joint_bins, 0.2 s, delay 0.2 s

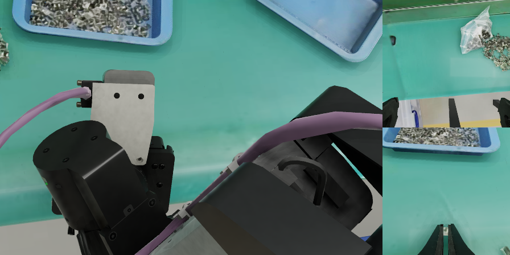R joints 39 105 21 41 33 26, 313 -93 13, 81 -4 -58, -3 -100 2, 4. L joints 13 73 90 -78 6 11, 275 277 316, 49 1 -87, 2 -100 -1, 90. Camera 3 3 714, 40 -23 -89, -9 -97 21

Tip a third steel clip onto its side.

128 114 146 73 124 144 0 128 128 128 128 128 128 255
